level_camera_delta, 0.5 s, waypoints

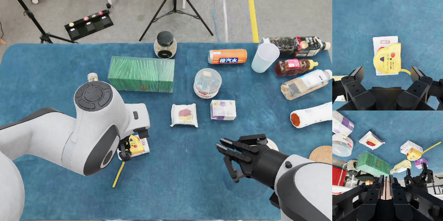R 141 569 129, -57 64 51, -66 0 -75, 11. L -133 714 181, 1 100 -1, 24 -1 -97, 85. Camera 839, -1 93 37, 100 1 0

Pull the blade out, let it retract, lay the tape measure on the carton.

done
